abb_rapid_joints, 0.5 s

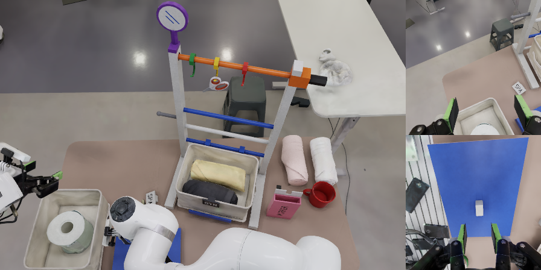R joints 56 21 10 -93 -5 111 -22, 277 182 133, -1 -2 -100, 100 2 -1, 42. L joints -54 -80 32 -141 46 118 -11, 405 422 453, 73 -27 -62, -37 -93 -3, 83. Camera 3 -10 1233, 55 0 -84, -1 -100 0
T_ROB_R: MoveAbsJ [55.7,21.2,10.1,-92.5,-5.0,111.2,-22.2], vmax, fine, tool0;
T_ROB_R: g_MoveTo 41.5;
T_ROB_L: MoveAbsJ [-54.0,-79.6,31.5,-141.0,45.9,117.7,-11.1], vmax, fine, tool0;
T_ROB_L: g_MoveTo 83.1;

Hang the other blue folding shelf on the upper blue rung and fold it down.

T_ROB_R: MoveAbsJ [55.6,23.0,10.1,-94.9,-5.7,115.3,-21.7], vmax, fine, tool0;
T_ROB_R: g_MoveTo 41.7;
T_ROB_L: MoveAbsJ [-54.1,-79.5,31.5,-140.9,45.8,117.7,-11.1], vmax, fine, tool0;
T_ROB_L: g_MoveTo 83.0;
